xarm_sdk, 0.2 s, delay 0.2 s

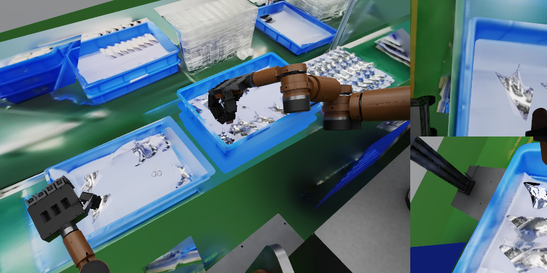R 475 -99 253, -57 24 -78, -73 28 62, 43, tips -94 -75 148, -99 -119 152, -74 -136 149, -37 -90 42, -19 -109 35. L 562 483 143, 21 -25 -95, 76 65 0, 80, tips -93 68 154, -124 150 154, -100 171 152, -37 91 42, -18 109 34. Camera -5 353 986, 50 -36 -79, -59 -81 0
right.set_servo_cartesian([474.8, -98.9, 252.8, 141.4, 0.9, -111.6])
right.set_gripper_position(243)
right.move_thumb(-93.9, -74.6, 148.2)
right.move_index(-98.6, -118.7, 151.9)
right.move_middle(-74.2, -135.6, 149.2)
right.move_ring(-37.3, -90.3, 42.4)
right.move_little(-18.9, -109.1, 34.7)
left.set_servo_cartesian([561.7, 482.7, 142.6, 179.8, 19.1, 130.3])
left.set_gripper_position(452)
left.move_thumb(-93.3, 67.5, 154.3)
left.move_index(-123.8, 150.5, 153.5)
left.move_middle(-99.9, 170.9, 152.2)
left.move_ring(-37.4, 90.8, 41.7)
left.move_little(-18.5, 109.1, 34.3)

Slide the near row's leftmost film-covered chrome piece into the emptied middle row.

right.set_servo_cartesian([441.4, -83.1, 214.8, 141.0, 1.0, -111.1])
right.set_gripper_position(237)
right.move_thumb(-93.8, -74.1, 148.6)
right.move_index(-98.1, -118.2, 151.8)
right.move_middle(-73.8, -135.1, 149.1)
right.move_ring(-37.5, -90.6, 42.4)
right.move_little(-19.3, -109.4, 34.0)
left.set_servo_cartesian([561.7, 482.9, 142.6, 179.9, 19.1, 130.3])
left.set_gripper_position(448)
left.move_thumb(-93.0, 67.6, 154.2)
left.move_index(-123.9, 150.6, 153.5)
left.move_middle(-100.0, 171.1, 152.1)
left.move_ring(-37.3, 90.8, 41.9)
left.move_little(-18.5, 109.2, 34.3)
